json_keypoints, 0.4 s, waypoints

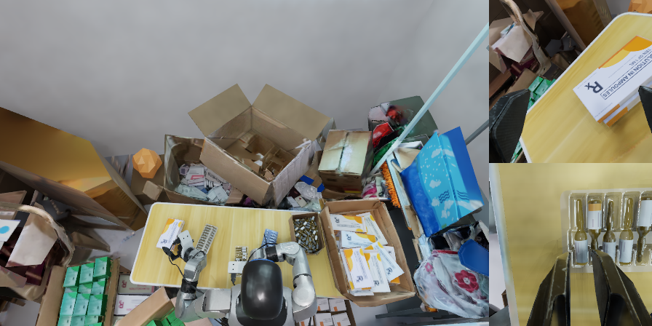R 149 62 24, -1 24 -97, 100 -1 -1, 14. L 235 382 144, 46 81 -36, 66 -58 -48, 81. Camera -87 45 1249, 57 3 -82, 5 -100 0
{"right": {"points": [149.7, 32.9, 140.5, 131.6, 61.9, 24.2, 165.7, 61.7, 23.9]}, "left": {"points": [179.3, 284.8, 186.6, 268.3, 352.5, 119.7, 201.8, 411.8, 168.2]}}

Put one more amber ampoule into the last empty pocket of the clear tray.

{"right": {"points": [152.6, 33.8, 161.1, 114.4, 62.4, 45.0, 188.3, 62.3, 44.2]}, "left": {"points": [179.4, 284.6, 186.9, 268.7, 352.1, 120.0, 202.0, 411.8, 169.1]}}
